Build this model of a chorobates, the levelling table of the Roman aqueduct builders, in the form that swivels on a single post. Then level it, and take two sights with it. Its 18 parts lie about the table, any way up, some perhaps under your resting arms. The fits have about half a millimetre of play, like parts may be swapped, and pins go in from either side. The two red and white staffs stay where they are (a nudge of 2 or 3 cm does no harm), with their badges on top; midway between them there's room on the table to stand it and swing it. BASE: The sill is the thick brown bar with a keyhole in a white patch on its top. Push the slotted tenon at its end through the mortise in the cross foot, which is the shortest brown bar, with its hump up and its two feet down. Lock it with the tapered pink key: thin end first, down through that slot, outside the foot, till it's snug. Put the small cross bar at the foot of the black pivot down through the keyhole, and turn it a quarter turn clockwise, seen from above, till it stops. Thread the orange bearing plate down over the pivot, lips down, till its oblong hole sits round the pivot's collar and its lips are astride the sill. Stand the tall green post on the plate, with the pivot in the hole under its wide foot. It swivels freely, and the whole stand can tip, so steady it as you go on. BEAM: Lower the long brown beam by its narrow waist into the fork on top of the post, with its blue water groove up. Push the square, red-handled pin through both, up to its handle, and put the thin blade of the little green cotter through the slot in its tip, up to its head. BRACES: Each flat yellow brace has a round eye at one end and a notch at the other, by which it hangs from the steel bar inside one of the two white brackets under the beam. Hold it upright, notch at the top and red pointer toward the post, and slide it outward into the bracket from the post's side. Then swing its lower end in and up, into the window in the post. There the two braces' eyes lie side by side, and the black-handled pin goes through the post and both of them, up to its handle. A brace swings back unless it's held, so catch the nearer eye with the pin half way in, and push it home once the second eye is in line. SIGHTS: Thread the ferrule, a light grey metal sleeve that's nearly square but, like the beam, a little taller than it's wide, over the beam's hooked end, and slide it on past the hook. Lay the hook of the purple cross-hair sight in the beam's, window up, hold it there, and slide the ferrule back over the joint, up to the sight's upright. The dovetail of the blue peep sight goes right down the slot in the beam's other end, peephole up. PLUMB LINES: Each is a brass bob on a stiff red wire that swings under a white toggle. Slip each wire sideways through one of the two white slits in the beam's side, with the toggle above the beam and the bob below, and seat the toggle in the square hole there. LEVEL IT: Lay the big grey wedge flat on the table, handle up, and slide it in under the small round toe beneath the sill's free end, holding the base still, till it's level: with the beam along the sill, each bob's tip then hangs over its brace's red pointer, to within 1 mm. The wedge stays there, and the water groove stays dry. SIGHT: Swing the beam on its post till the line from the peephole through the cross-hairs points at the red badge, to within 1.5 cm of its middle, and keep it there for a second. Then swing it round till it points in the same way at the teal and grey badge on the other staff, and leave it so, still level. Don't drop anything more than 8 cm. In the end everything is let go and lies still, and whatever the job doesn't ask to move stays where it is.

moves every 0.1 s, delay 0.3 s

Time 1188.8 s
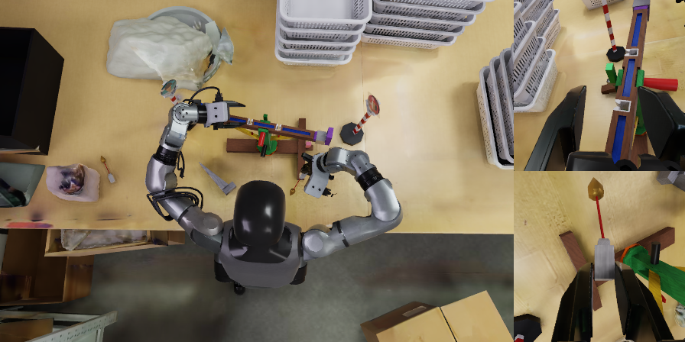C578 R538792320464593501411466530015e581738285 L496763353592538514503527404041e440763305

R495478509513490496490
R495477509513490495490
R495477509513490495490
R494476509514490496490
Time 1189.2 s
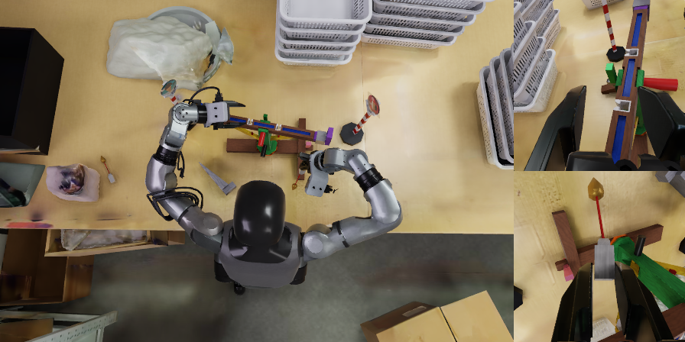C578 R536785322468594510407467514015e580736285 L496763353592538514503527404041e440763305

R494476509514491496490
R493474509514491496490
R493474509514491496490
R493473509514491496490
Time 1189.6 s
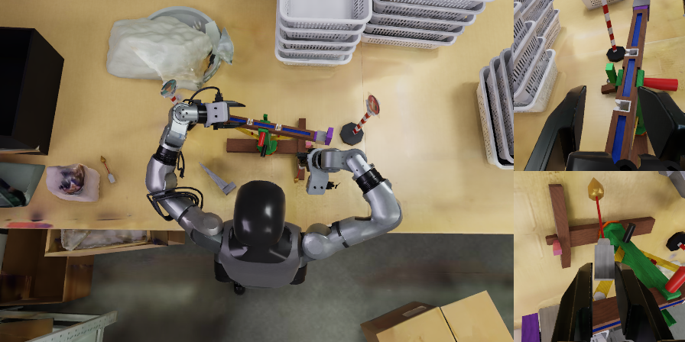C578 R535778324472594520404472498015e579733284 L496763353592538514503527404041e440763305

R493472509514491496490
R493471509514492496490
R493471508514492496490
R492471508515492496490
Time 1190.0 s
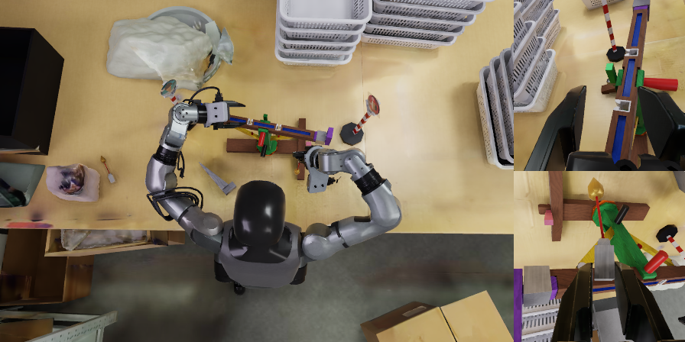C578 R533770327474591532404478483015e578731284 L496763353592538514503527404041e440763305

R492470508515492496490
R492469507515493496490
R492469507515493497490e495496504
R493470506514494497490e495497504
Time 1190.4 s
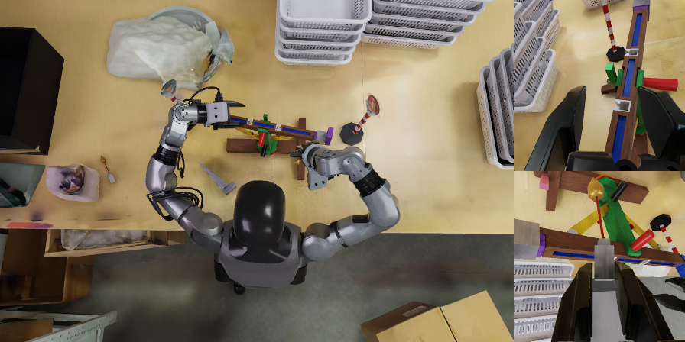C578 R531761329474587543405487471015e576729284 L496763353592538514503527404041e440763305

R493471506514494497490
R493473505513495498490
R494477505511496498490
R495482504509498499490
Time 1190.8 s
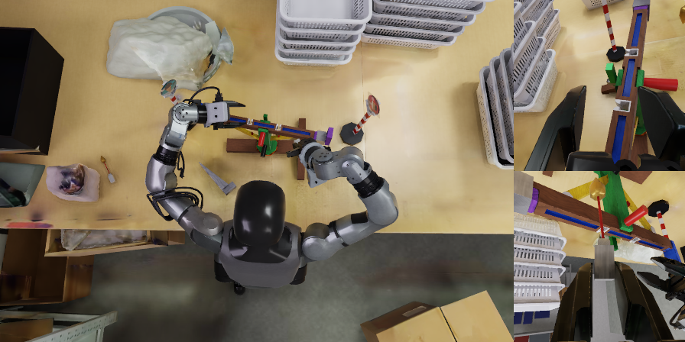C578 R528752331473580554408496461015e574727285 L496763353592538514503527404041e440763305

R496485503507498499490
R497488502506499500490
R497489502505499500490
R498492502504499500490
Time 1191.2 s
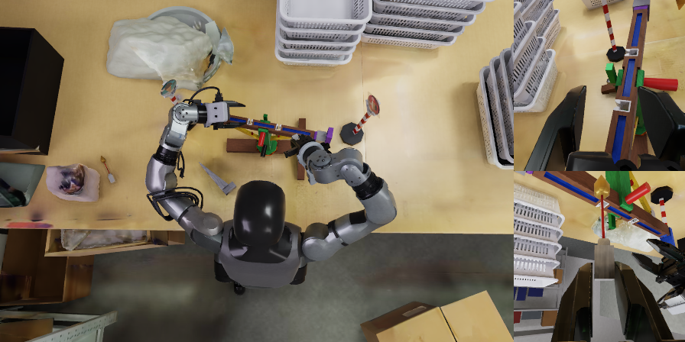C578 R527746332473574561410503457015e573726285 L496763353592538514503527404041e440763305

R498493502503499500490
R498494502
R498495501
R498496501
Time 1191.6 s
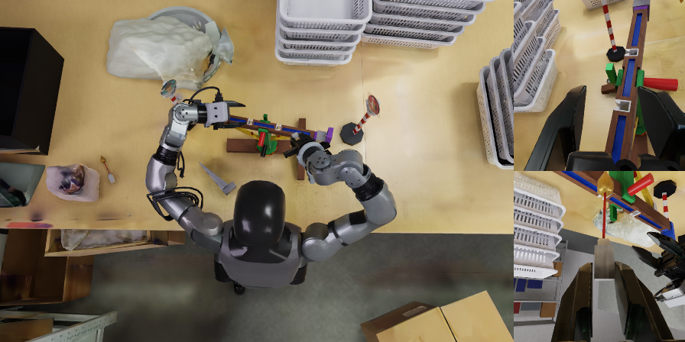C578 R527743332473572564411506456015e573725285 L496763353592538514503527404041e440763305

R498497501
R498497501
R498497501
R499497501
R499497501
R499497501
R498497501
R499497501
R499497501
R499498501
R499497505501502501490
R499496510
R500495517501505501490
R502495522501507501490
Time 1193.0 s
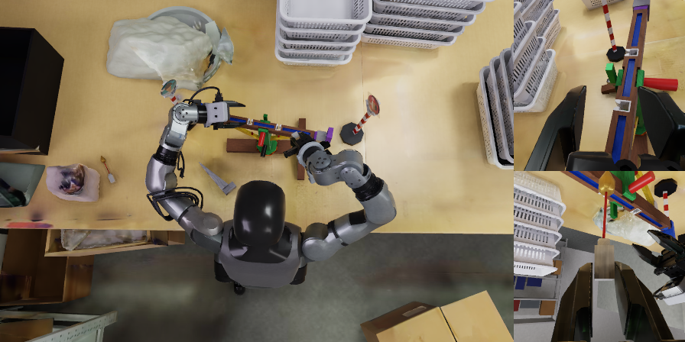C578 R526743332473571565411507455015e572725286 L496763353592538514503527404041e440763305

R502495528502510501490
R503495534501511501490
R503495539501514501490
R504496542502515501490
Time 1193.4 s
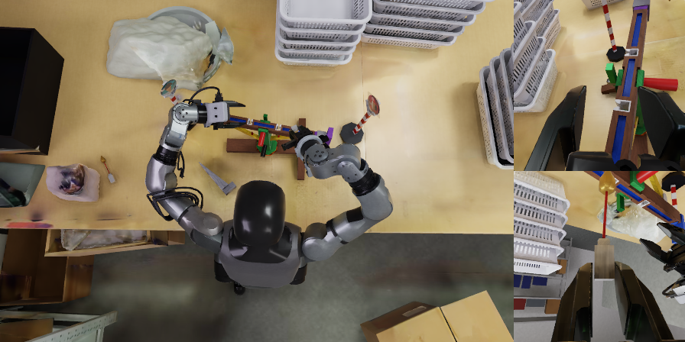C578 R526742338476571567409507460015e570724288 L496763353592538514503527404041e440763305

R503502537502515501490
R503505532502515502490
R501509523501514502490
R500512518501513501490
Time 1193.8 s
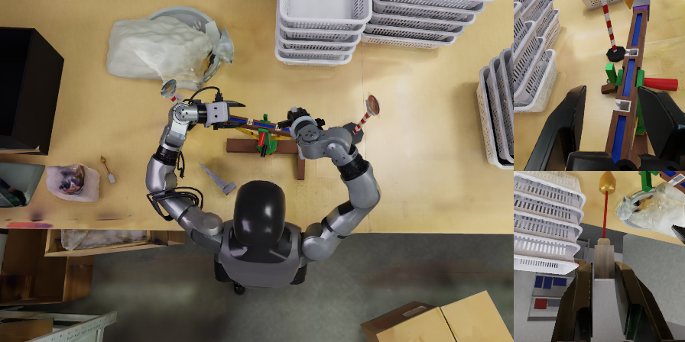C578 R526742350486570570404508473015e563723294 L496763353592538514503527404041e440763305

R498522511501513500490
R495530506501513500490
R492535502502513500490
R492535501502514501490
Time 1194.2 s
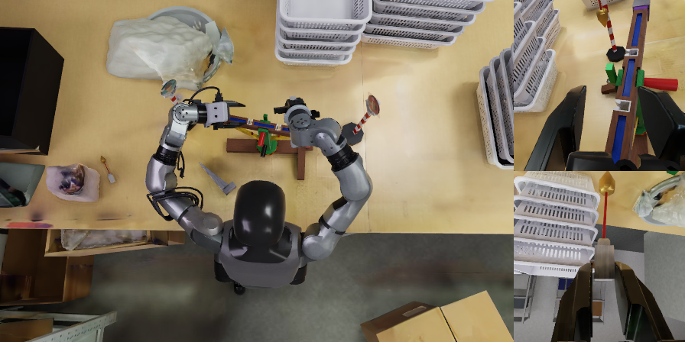C578 R525746358496570571401507488015e559725299 L496763353592538514503527404041e440763305

R491528499502513501490
R491520498503512501490
R493511498503510501490
R494507497503508501490e490494500
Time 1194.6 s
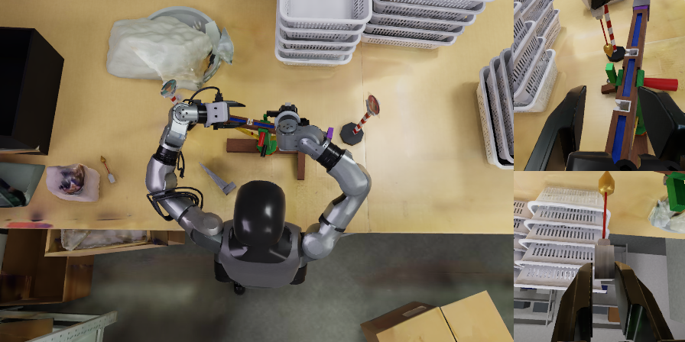C578 R523760359508571570400508503015e559729302 L496763353592538514503527404041e440763305

R496502498502506501490e490491497
R497502498501505501490
R498504499500504501490
R497500500501503501490
